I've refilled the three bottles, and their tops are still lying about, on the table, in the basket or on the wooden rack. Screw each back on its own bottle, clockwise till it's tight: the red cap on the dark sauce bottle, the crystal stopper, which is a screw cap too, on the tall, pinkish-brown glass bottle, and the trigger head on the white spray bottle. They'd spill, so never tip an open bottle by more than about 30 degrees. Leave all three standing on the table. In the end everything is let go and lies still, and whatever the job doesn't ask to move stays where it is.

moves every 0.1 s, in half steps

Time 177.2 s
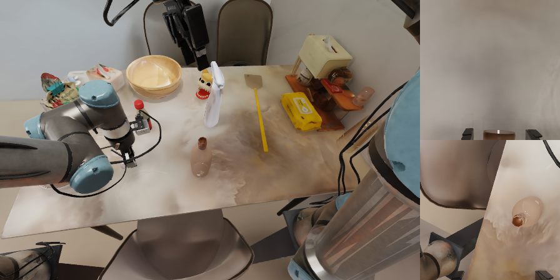C554 R496561338535590474459539582066 L439661336500600500537500407050

L498522500500502500460
L498512500500500500460
L498506500500500500460
hold
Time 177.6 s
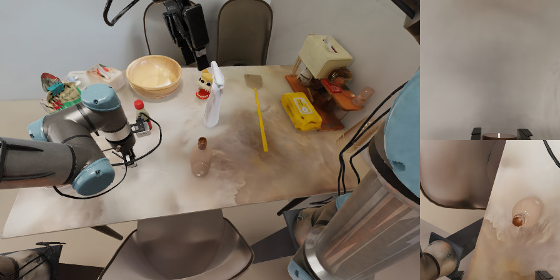C554 R496561338535590474459539582066 L439663336500600500537500407033

L500502500500500500464
L500500500500500500469
L500500500500500500469
R492508504496510498500 L500490500500500500469
R484516507492518496500 L500480500
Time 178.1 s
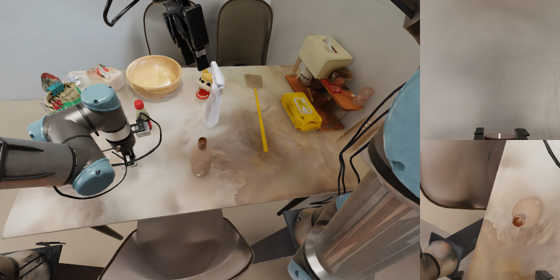C554 R496562338535590474459540582066 L439663336500600500537500407030

R465536516482542493500 L502452500502504500490
R447552525471562490500 L506426502502508498490
R426572536459584480500 L522394501508530496490
R410586543448602473500 L538370498514550493490
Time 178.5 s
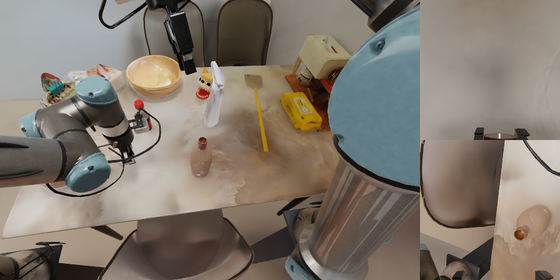C554 R490568341531585456481550584066 L440655336500600500532500405030

R408588545446602467500 L558360493524578491490
R408586547444598465500 L574358490531602488490
R426570540454578468500 L585360487538618490490
R442554531463560474500 L593362487542628492490
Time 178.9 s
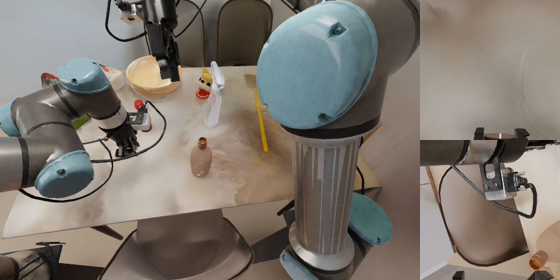C554 R480578345518568429520568571066 L448639335507599510495511401030

R463534522477538483500 L599364487548634495490
R479520513485522489500 L601364486552636499490
R488510509494512494500 L603364486556636505490
R494504504496506498500 L603364486561634509490
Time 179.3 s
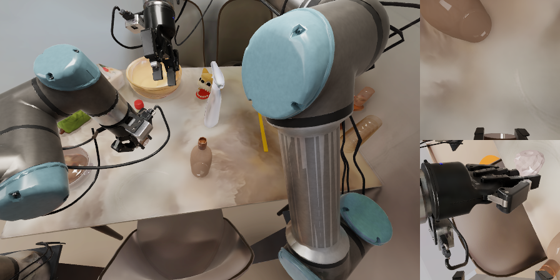C554 R476581347513562422533571562066 L459624333517596524443529423030

R498502504 L605362484565634515490
L607358484569634520490
L597370485567622520490
L587380487563608521490
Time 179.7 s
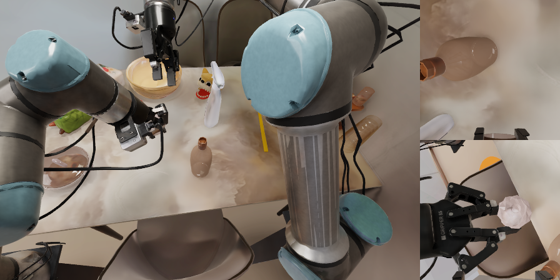C554 R476581348512561422533572561066 L472608331528589537411538474030

L568406490551582517490
L552428491539560512490
L532452494525538509490
L520470497514522505490
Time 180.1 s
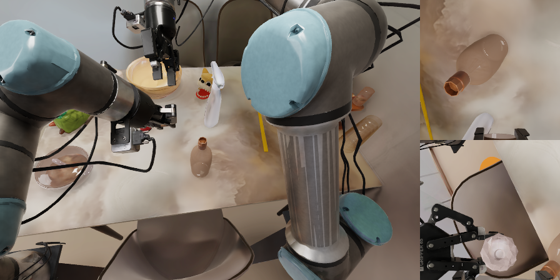C554 R476581348512561422533572561066 L478599330534584543406534507030

L512482499508512502490
L506488500504506500490
L504492500
L502492500
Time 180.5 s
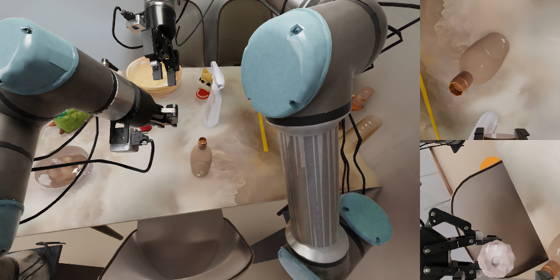C554 R476581348512561422533572561066 L479598330535583544406533512030

L502494500
L502496500
hold
hold
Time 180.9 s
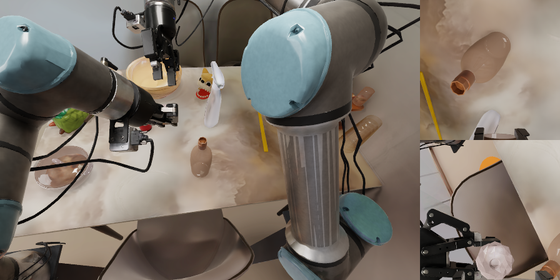C554 R476581348512561422533572561066 L480597330535583544407533512030

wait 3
R501506490
R503510482502500500500
R506524462
R507536446504502500500
R510546433
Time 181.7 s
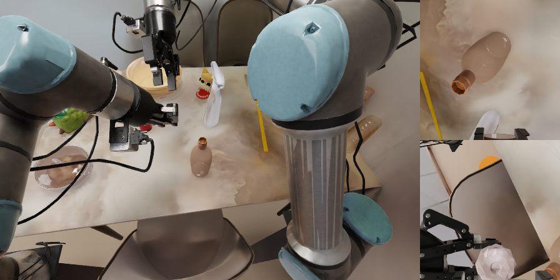C554 R477584344512562422533571562066 L480597330535583544407534512030

R510554425
R510550431
R509546439
R508534456
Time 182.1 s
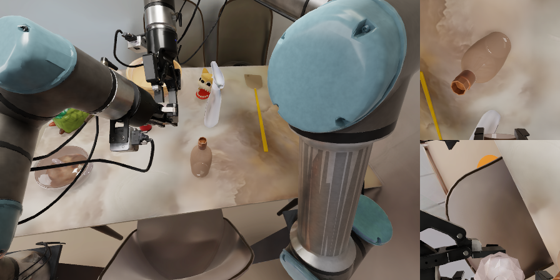C554 R478590336511563423534571562066 L480597330535583544407534512030

R504524470
R503514482502502500460
R501508490500502500460
R502504494500500500460
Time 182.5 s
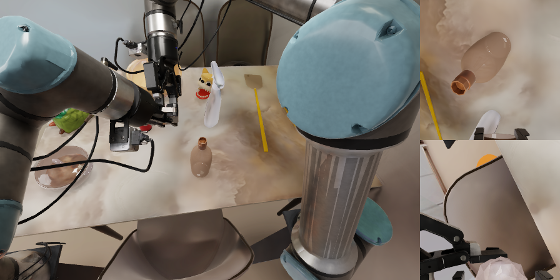C554 R478592333511563423534570562059 L480597330535583544407533512030

hold
R500502498500500500460
R500500498500500500460
R500500498500500500460
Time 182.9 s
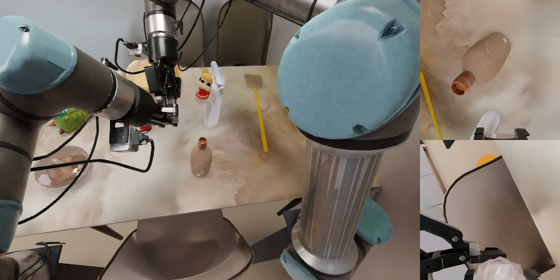C554 R478592333511563423534570563047 L480597330535583544407533512030

R500500498500500500460 L498498500500500500523
L498498500500500500523
L494488494500500500523
L489478491500498500523
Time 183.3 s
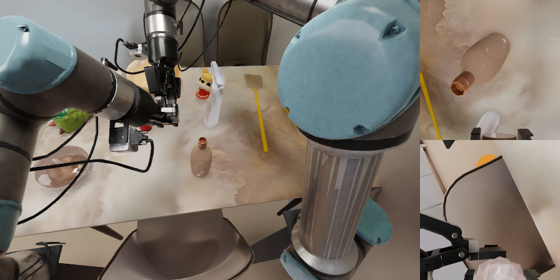C554 R478592333511563423534570563047 L479597330535583543406533512044

R507500510504496506490 L483460481498498496517
R511502521511492509490 L479444473496496494500
R527506549523478525490 L479452475479490481500
R540510574536466536490 L481466479464484470500
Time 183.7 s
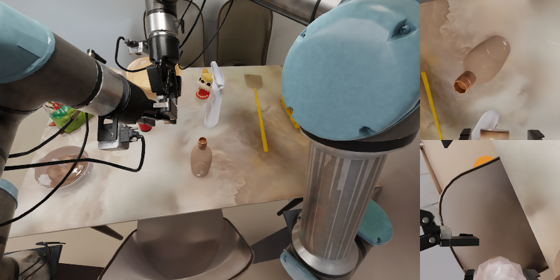C554 R479593335511567427528569567047 L477593327536583542407536509053

R563518591553450549490 L494510500437474451500
R582524600565436559490 L505548520413464439500
R598528567575422560490 L518582537388456432534
R606532530583410560490 L523608549372452431534
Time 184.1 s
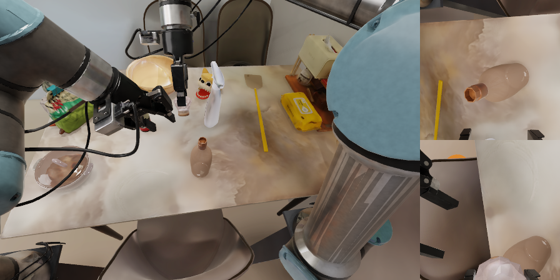C554 R488595345509585448495552585047 L477597329551584519418554482053

R595534473585406551490 L525616555363452439534
R582534429584406543490 L523616559357454448534
R561536411574416532490 L523614559356460460519
R543536408563428523490 L523612559354466468500
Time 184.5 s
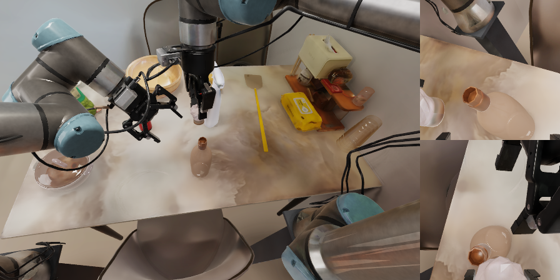C554 R498599339504598483454517587047 L481612334568571484438546437087

R528532428545448516490 L535610546365474479500
R517528449530466508490 L546608534377480485500
R510520471516480505490 L559594513405486491500
R505514484508490502490 L566582494434492496500
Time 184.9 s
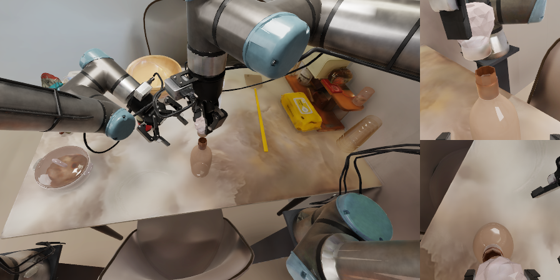C554 R501603332500600499439501579047 L486625338576551458447511416087

R502508494504496502490 L559560487460494498500
R500504498 L549542483478498499500
L533524486488498499500
L522514491
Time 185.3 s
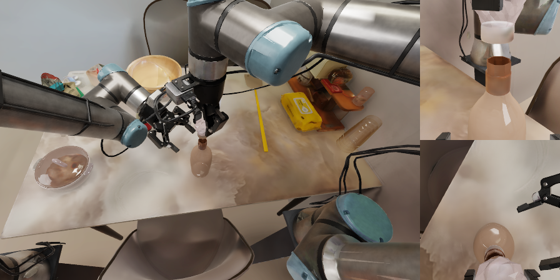C554 R501603331500600500438500578047 L492631337577544454448500415087

L512506495
L506502498
L504502498
hold
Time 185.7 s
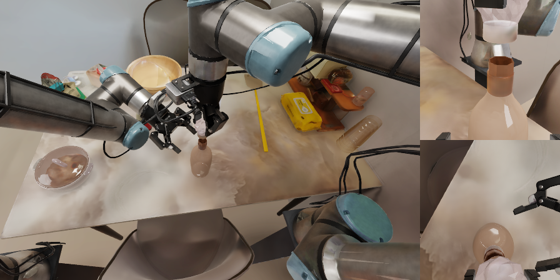C554 R501603331500600500438500578047 L493632336577544453448500414087

hold
hold
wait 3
R500502498 L504504498
R500504498 L506510496
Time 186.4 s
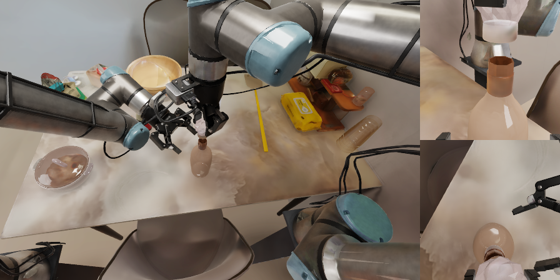C554 R501603331500600500438500578047 L493632336577543453448499414087

R500512496 L519524489
R500518496 L529536482
R500524494 L545546474
R500528496 L554554467502502502500
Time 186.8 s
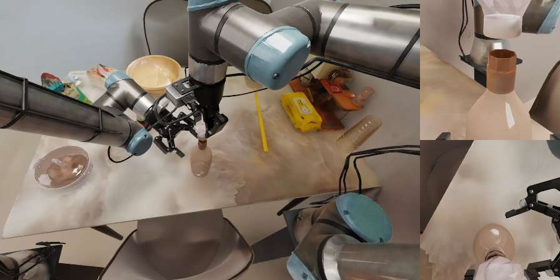C554 R501605331500600500438500578047 L497636334577543453448499414087

R500530496 L560552463
R500528498 L562548463
R500524498 L550536469
R500518498 L539526476
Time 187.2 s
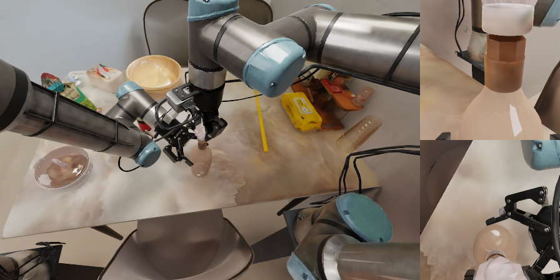C554 R501608331500600500438500578047 L503642330576544453448499415087

R500512500 L525516487500500500460
R500508500 L516508493500500500460
R500504500 L508504498500498500460
L504502500
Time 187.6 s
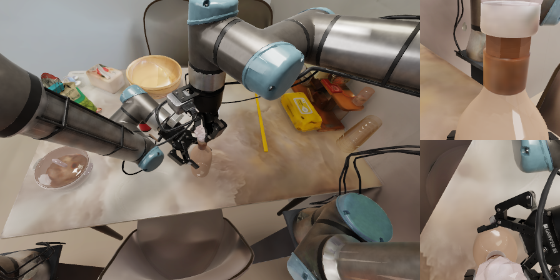C554 R501609331500600500438500578047 L506643328576544453448499415072

L502496500500500500460
L502494500500500500460
R500500500 L502488500500500500460
R500498500 L502484500
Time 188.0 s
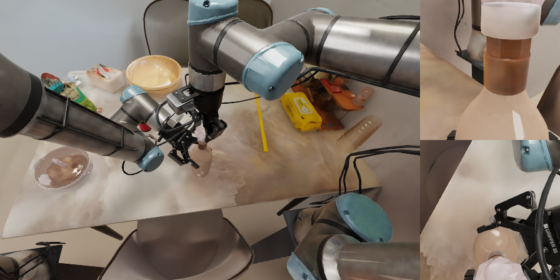C554 R501609331500600500438500578047 L506643328576544453448499415072

R500496500 L502480500
R500496500 L500478502
R500496500 L500482502
R500496500 L500486502
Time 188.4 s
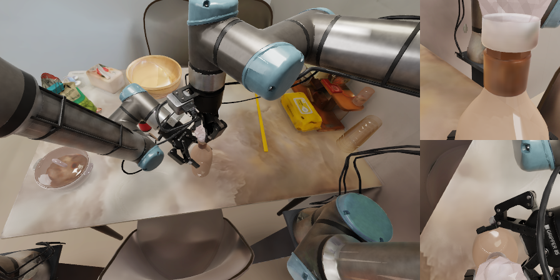C554 R501609331500600500438500578047 L506641328576544453448499415072

R500496500 L500490502
L500490502
L500492502
L500492502
L500494502
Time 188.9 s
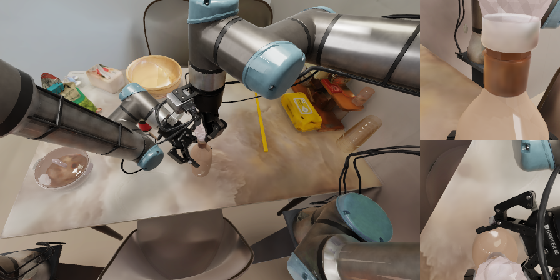C554 R501609331500600500438500578047 L506641328576544453448499415072

L502494500
L502496500
L502496500
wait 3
R502504500
R502506500500502498490
R502508500
R502510500500504498490
R502510498
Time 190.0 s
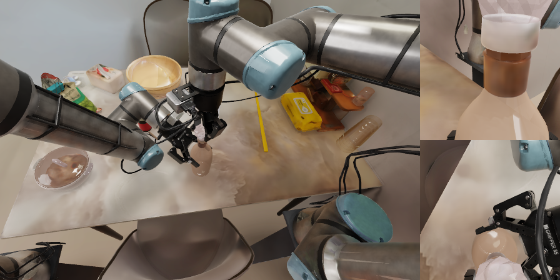C554 R501608331499600501439499579047 L506640328576545453448499415072

R502510498498510498490
R502510498498518498490
R502510498498548498490
R502510498498576498490
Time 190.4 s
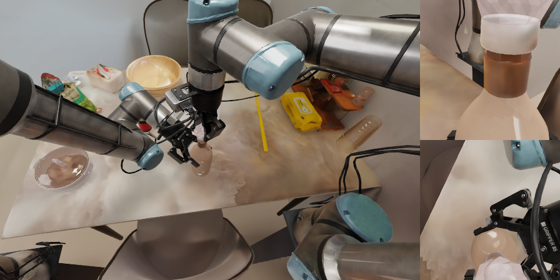C554 R501609331500600501446499584047 L506641328576545453448499415072

R504510496498600498490
R504508496498614498490
R504508496498622500490
R504508496498626500490
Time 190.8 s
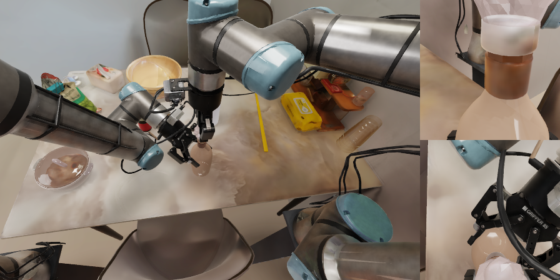C554 R501609331500600501488499599047 L506640328576545453448499415072

R504508496498598500490
R504506498498566498490
R502506498498538498490
R502504498498518498490
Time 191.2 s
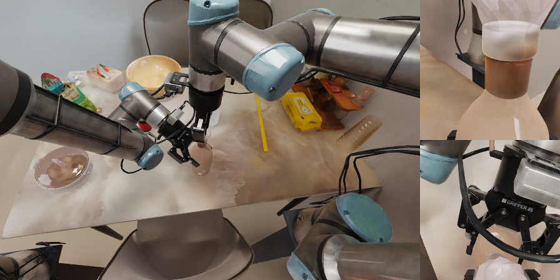C554 R501609331500600500521500598047 L506640328576544453448499415072

R502504498498508498490
R502504498
R502504498
R502504498
